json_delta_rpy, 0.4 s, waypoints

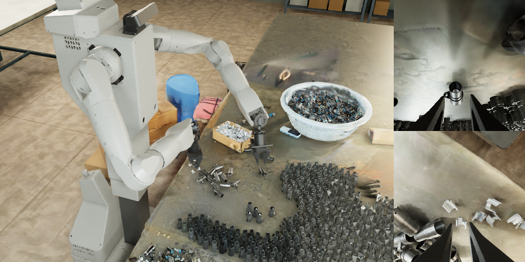R 350 33 34, 13 2 -99, -51 86 -5, 21. L 642 146 42, 22 -36 -91, 86 50 1, 32. Camera 899 -1446 1310, -29 77 -56, 94 35 0

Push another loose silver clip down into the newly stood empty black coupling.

{"right": {"position": {"x": 5.5, "y": 2.2, "z": -18.1}, "rotation": {"roll": 0.0, "pitch": 0.3, "yaw": 0.2}, "grip": 0.21}, "left": {"position": {"x": 6.1, "y": -14.9, "z": -23.7}, "rotation": {"roll": -0.5, "pitch": -0.1, "yaw": 0.6}}}
